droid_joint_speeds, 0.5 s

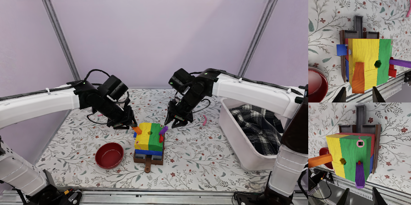R joints 49 105 98 -63 -17 57, 235 -46 191, 1 45 -89, -9 -89 -45, 34. L joints -45 87 74 -49 11 -48, 234 115 180, 20 -46 -87, -6 -89 46, 38. Camera -172 9 649, 77 2 -64, 2 -100 -1

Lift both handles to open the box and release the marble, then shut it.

[0.00, 0.00, 0.00, 0.00, 0.00, 0.00, 0.64, 0.00, 0.00, -0.01, 0.00, 0.00, 0.00, 0.59]
